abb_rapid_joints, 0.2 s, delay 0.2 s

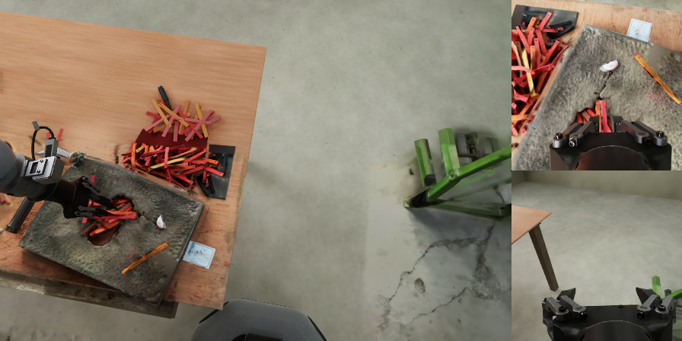R joints -132 51 108 122 51 -34 -54, 294 -448 247, 75 30 -59, 37 -93 0, 90. L joints 137 -5 -86 -97 -23 4 68, 317 410 62, 1 -43 -91, -99 -15 6, 17. Camera 161 41 876, 36 6 -93, 16 -99 0
T_ROB_R: MoveAbsJ [-132.0,51.0,108.2,122.1,50.9,-34.3,-53.9], vmax, fine, tool0;
T_ROB_R: g_MoveTo 89.8;
T_ROB_L: MoveAbsJ [136.8,-5.4,-86.1,-97.4,-23.3,3.5,68.0], vmax, fine, tool0;
T_ROB_L: g_MoveTo 17.1;

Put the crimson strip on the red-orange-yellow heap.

T_ROB_L: MoveAbsJ [139.2,-3.6,-82.9,-100.1,-24.3,4.1,60.1], vmax, fine, tool0;
T_ROB_L: g_MoveTo 17.9;
